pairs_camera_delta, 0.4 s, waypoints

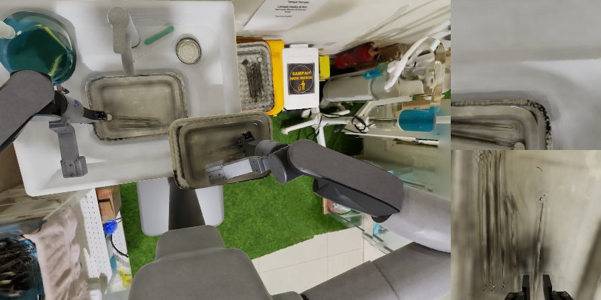R 50 -13 668, -27 -14 95, -28 -93 -22, 14. L -375 -87 675, -14 2 99, -98 11 -15, 29. Camera 738, 22 16 -96

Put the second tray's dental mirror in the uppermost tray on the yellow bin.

R: position x=+37 y=+12 z=+14 rotation rx=+0.0 ry=-0.1 rz=+0.0 grip=+1 | L: position x=+0 y=+0 z=+0 rotation rx=-0.1 ry=-0.1 rz=+0.0 grip=+1
